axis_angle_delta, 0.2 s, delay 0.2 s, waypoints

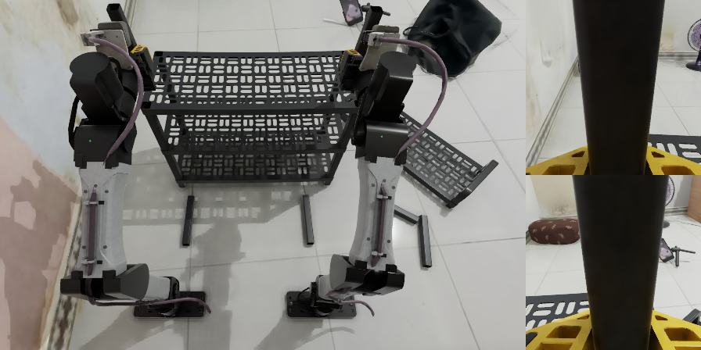R 432 -249 529, 100 1 -6, 1 -100 -5, 22. L 421 229 540, 100 5 -1, 5 -100 2, 22. Camera -117 -35 940, 51 -1 -86, 0 -100 2

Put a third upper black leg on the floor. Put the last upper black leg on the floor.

right position: -5.0 1.0 -4.0; rotation: 0.31 0.90 -0.31 3.1; gripper: 1.9
left position: -5.0 -1.0 -3.0; rotation: -0.23 0.97 -0.06 5.9; gripper: 1.8
